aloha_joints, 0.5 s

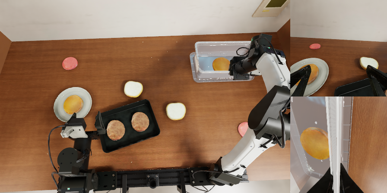R joints -21 121 97 -50 -5 72, 448 -402 90, 30 -1 -95, -95 4 -30, 9. L joints 0 2 1 -6 0 -4, 243 245 175, 99 -1 -12, -1 -100 6, 93. Camera 67 26 789, 37 -1 -93, -5 -100 -1
[-0.006, 0.029, 0.014, -0.110, 0.004, -0.067, 1.00, -0.359, 2.108, 1.699, -0.875, -0.089, 1.261, 0.09]

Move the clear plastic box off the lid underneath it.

[-0.622, 0.542, 0.376, -0.578, -0.578, -0.653, 1.00, -0.367, 1.969, 1.654, -0.915, -0.093, 1.249, 0.00]
